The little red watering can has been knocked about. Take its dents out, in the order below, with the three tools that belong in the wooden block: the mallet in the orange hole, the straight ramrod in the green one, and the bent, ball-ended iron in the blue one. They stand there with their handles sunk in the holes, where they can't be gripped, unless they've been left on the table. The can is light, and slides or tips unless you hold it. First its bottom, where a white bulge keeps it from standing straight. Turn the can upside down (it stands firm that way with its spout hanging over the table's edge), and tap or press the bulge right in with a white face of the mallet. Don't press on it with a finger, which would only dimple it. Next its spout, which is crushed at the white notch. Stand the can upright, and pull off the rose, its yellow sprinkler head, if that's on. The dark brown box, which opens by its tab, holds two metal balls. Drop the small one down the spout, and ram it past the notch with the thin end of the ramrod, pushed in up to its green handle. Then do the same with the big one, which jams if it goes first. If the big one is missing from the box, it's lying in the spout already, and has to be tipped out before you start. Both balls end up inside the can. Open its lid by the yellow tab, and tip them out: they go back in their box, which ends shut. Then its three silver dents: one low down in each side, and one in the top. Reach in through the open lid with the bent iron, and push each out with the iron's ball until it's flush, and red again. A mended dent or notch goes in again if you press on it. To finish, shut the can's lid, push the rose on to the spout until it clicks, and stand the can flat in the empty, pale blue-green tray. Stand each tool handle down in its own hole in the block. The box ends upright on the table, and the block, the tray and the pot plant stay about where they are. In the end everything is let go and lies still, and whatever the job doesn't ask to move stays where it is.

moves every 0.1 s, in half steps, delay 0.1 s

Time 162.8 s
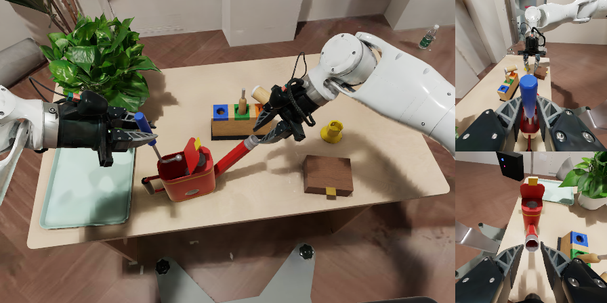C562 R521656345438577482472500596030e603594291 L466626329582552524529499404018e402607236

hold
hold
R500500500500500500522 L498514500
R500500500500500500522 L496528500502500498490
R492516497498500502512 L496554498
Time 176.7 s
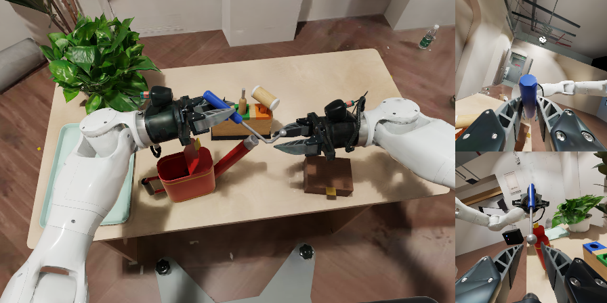C562 R528644333401509488492533594032e620610272 L505621339597482514507466406018e426636253

R482502495
R482502497
R482502497498498498500
R486502495
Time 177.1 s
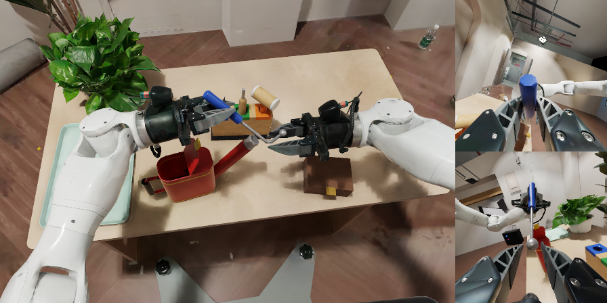C562 R525645332401509488492533594032e620610273 L505621339597482514507466406018e426636253

R492500497
R496502498
hold
hold
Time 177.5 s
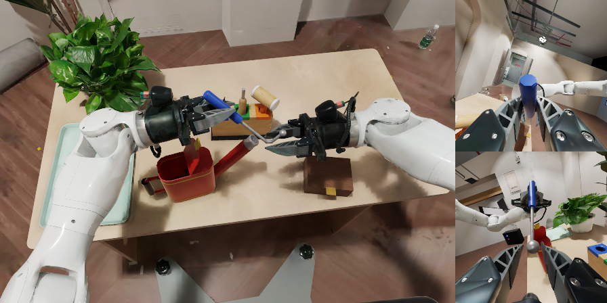C562 R523645332401509488492534594032e619610273 L505621339597482514507466406018e426636253

hold
R498502500500500500469
R498500500500500500469
R500500500500500500484
hold
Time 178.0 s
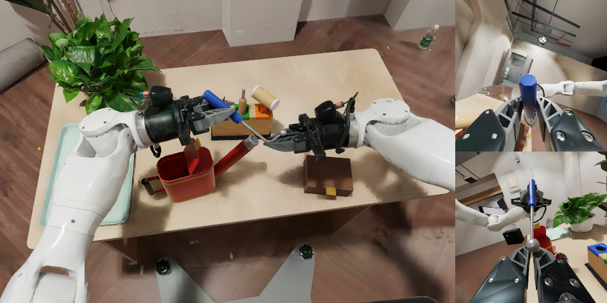C562 R523645332401510488492534594000e619610273 L505621340597482514507466406018e426636253

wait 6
R512498501500500500530
R522498503500500500530
R526500506500502498522
R516500505
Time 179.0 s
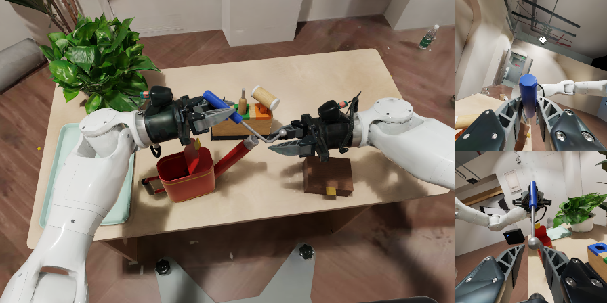C562 R525645332401509487491534594028e620610273 L505621340597482514507466406018e426636253

R512498503
R514498503
R518500505
R518500505
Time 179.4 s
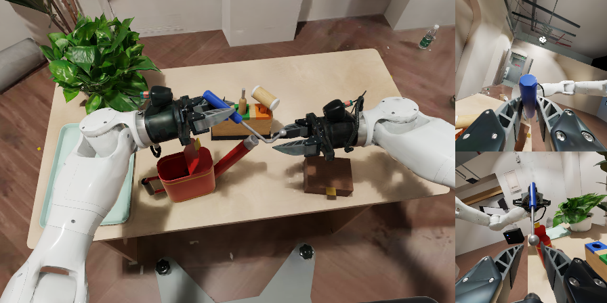C562 R528644332401510487491534594030e620609272 L505621340597482514507466406018e426636253

R518500505
R512500505
R506500504
hold
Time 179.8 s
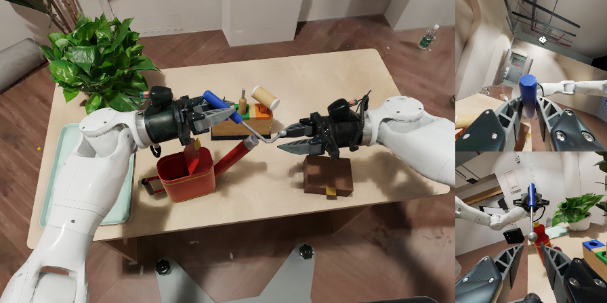C562 R530644333401510487492534594030e621609272 L505621340597482514507466406018e426636253

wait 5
R490500497
R480500497502500500500
R478500495
R478502495
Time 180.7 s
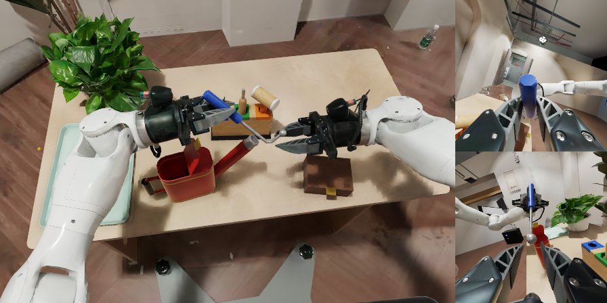C562 R529644333401510489493533594030e621609272 L505621340597482514507466406018e426636253

R480502497502500498500
R480502495
R482500495
R484502495
